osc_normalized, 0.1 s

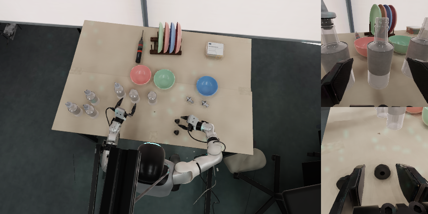R 297 -114 52, 19 90 -38, 97 -24 -8, 44. L 352 195 102, 96 -29 -2, -29 -96 2, 77. Camera -32 -43 1367, 29 4 -96, 15 -99 0

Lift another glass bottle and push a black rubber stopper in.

[0.000, -0.005, -0.005, 0.014, -0.002, -0.004, -0.08, 0.004, -0.005, -0.003, -0.002, 0.000, -0.011, -0.90]
